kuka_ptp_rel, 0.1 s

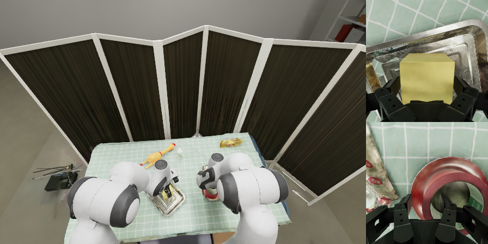R joints 1 14 2 -148 -2 162 46, 441 -225 34, -1 0 -100, -100 -6 1, 46. L joints -2 11 -18 -150 9 160 -11, 399 86 53, 0 0 -100, -89 -45 0, 85. Camera -58 -17 1161, 70 -2 -71, -4 -100 0

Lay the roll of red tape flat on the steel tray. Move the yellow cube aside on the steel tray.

L: PTP_REL {A1 0.00, A2 0.29, A3 0.04, A4 -0.06, A5 0.03, A6 0.26, A7 -0.03}
